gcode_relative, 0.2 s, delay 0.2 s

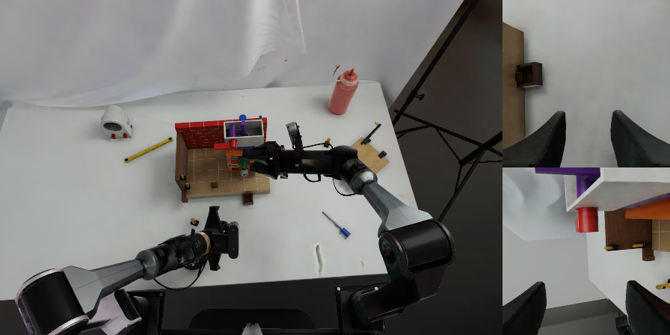R 337 -15 249, 18 95 -27, -3 -26 -96, 61. L 195 56 79, 37 -42 -83, -91 2 -42, 34. Camera -7 -10 940, 42 0 -91, -3 -100 -1

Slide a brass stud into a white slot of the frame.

T1 G91 G1 X0.0 Y0.0 Z0.0 A0.0 B0.0 C0.0 S62.2
T2 G91 G1 X0.0 Y9.7 Z-3.1 A5.3 B-1.7 C-5.4 S34.0
